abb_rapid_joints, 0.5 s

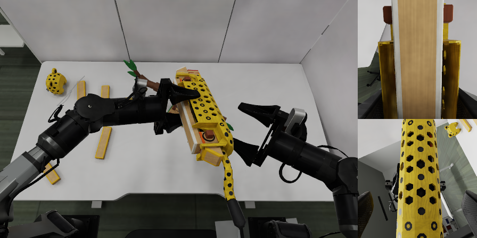R joints -5 51 -44 81 65 25, 212 -135 393, 51 85 -13, -39 9 -92, 95. L joints -35 80 -68 -75 40 -24, 266 -32 379, 25 -93 -26, 40 -15 91, 63. Camera 4 -2 856, 43 -1 -90, 2 -100 2
T_ROB_R: MoveAbsJ [-5.3,50.5,-44.1,81.0,65.0,25.3], vmax, fine, tool0;
T_ROB_R: g_MoveTo 95.2;
T_ROB_L: MoveAbsJ [-34.5,80.2,-68.0,-75.1,40.0,-24.2], vmax, fine, tool0;
T_ROB_L: g_MoveTo 62.6;

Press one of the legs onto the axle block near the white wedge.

T_ROB_R: MoveAbsJ [-5.7,50.6,-43.7,81.7,66.6,25.2], vmax, fine, tool0;
T_ROB_R: g_MoveTo 95.3;
T_ROB_L: MoveAbsJ [-34.8,80.3,-67.7,-77.1,41.0,-24.2], vmax, fine, tool0;
T_ROB_L: g_MoveTo 22.2;
